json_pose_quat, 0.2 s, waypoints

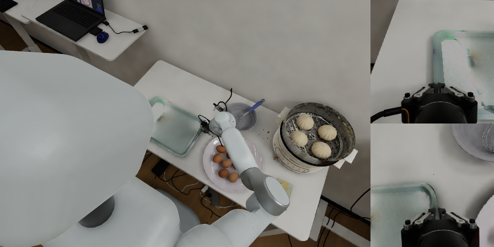R 559 29 16, 18 40 -90, -1 -91 -40, 10. L 429 387 17, 61 -4 -79, 0 -100 5, 9. Camera 31 -186 1071, 42 26 -87, 53 -85 0
{"right": {"position": [0.559, 0.029, 0.016], "rotation": [0.206, -0.975, 0.021, -0.087], "gripper": 0.010}, "left": {"position": [0.429, 0.387, 0.017], "rotation": [0.025, 0.947, 0.008, 0.320], "gripper": 0.009}}

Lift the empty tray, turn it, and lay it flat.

{"right": {"position": [0.557, 0.031, 0.016], "gripper": 0.023}, "left": {"position": [0.430, 0.387, 0.017], "rotation": [0.026, 0.947, 0.009, 0.321], "gripper": 0.023}}
